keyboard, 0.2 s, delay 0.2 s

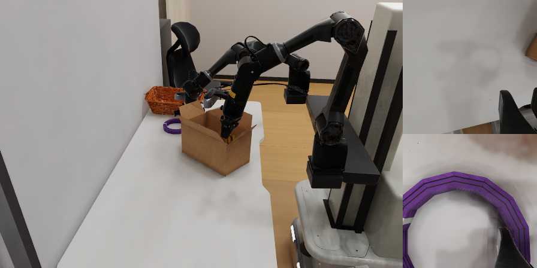R -63 731 1419, -11 91 41, 96 0 27, 32. L 75 501 898, -24 97 8, 32 0 95, 23. Camera 758, 0 49 87, 100 0 0

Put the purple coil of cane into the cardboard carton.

R> f1
